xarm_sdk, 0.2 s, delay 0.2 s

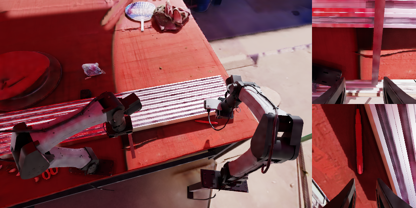R 300 -282 89, 2 11 -99, 100 -3 2, 29. L 133 174 144, -2 1 -100, 34 -94 -2, 48. Camera -104 15 839, 50 3 -87, 10 -100 2
right.set_servo_cartesian([300.3, -282.1, 89.1, 178.9, -6.5, 88.6])
right.set_gripper_position(247)
left.set_servo_cartesian([133.3, 173.9, 144.4, -178.9, 1.0, 19.9])
left.set_gripper_position(417)

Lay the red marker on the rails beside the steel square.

right.set_servo_cartesian([293.8, -276.8, 81.8, 180.5, -8.1, 87.9])
right.set_gripper_position(236)
left.set_servo_cartesian([137.1, 173.1, 149.1, -179.6, 0.3, 20.4])
left.set_gripper_position(425)
